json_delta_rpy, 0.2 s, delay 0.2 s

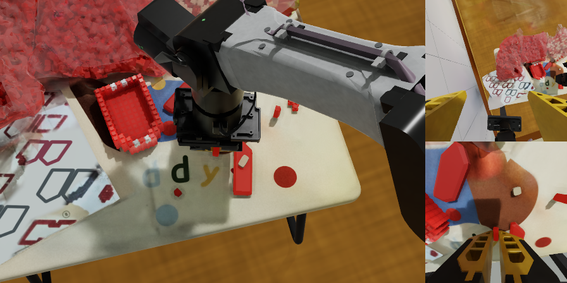R 287 -10 22, -1 -1 -100, -4 -100 1, 6. L 273 359 315, 48 2 -87, 2 -100 -1, 94. Camera -2 4 703, 39 -1 -92, -1 -100 1

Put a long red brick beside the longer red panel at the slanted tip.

{"right": {"position": {"x": -0.4, "y": -0.1, "z": -1.1}, "grip": 0.01}}
